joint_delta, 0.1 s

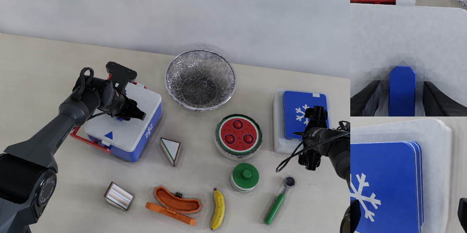R joints 9 109 -69 2 24 88, 456 -295 84, 48 0 -88, -88 1 -48, 100. L joints -7 109 -80 -4 44 10, 440 211 123, 33 -9 -94, -28 -96 -1, 45. Camera 8 -3 963, 45 7 -89, 16 -99 0

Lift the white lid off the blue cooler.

L500500500500500500496
